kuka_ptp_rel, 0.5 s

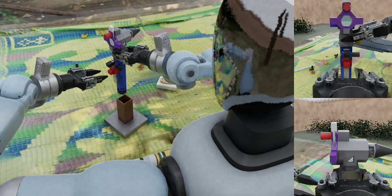R joints 28 59 -55 117 99 -11 61, 588 92 361, 87 43 -24, 44 -90 -1, 43. L joints -43 -15 77 -96 -78 3 41, 548 169 307, 43 -85 -30, -90 -44 -4, 39. Camera -243 272 883, 71 -24 -66, -32 -95 0

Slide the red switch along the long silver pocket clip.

R: PTP_REL {A1 0.30, A2 0.02, A3 0.29, A4 -0.07, A5 0.44, A6 -0.29, A7 0.01}
R: GRIP(0.0)
L: PTP_REL {A1 0.42, A2 -0.55, A3 -0.31, A4 0.32, A5 -1.18, A6 -1.54, A7 -0.23}
L: GRIP(39.0)
